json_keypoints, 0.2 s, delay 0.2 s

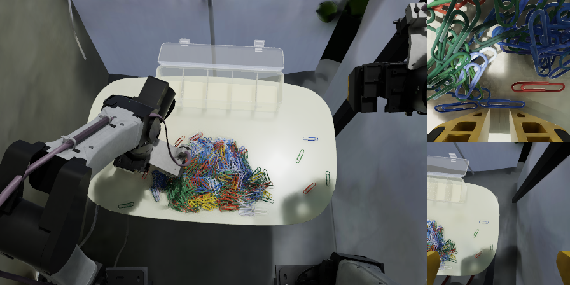R 275 -269 326, 49 0 -87, 3 -100 2, 94. L 267 156 9, 5 19 -98, -96 28 0, 14. Camera 9 -5 878, 31 0 -95, -1 -100 0
{"right": {"points": [215.3, -269.6, 430.4, 272.7, -212.3, 325.2, 276.5, -326.2, 326.9]}, "left": {"points": [260.6, 133.5, 127.1, 250.6, 160.8, 9.5, 283.2, 151.1, 9.4]}}

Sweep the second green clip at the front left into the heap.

{"right": {"points": [215.3, -269.6, 430.6, 272.7, -212.3, 325.5, 276.6, -326.2, 327.2]}, "left": {"points": [276.8, 145.2, 158.6, 261.3, 162.0, 39.6, 295.1, 161.3, 39.9]}}
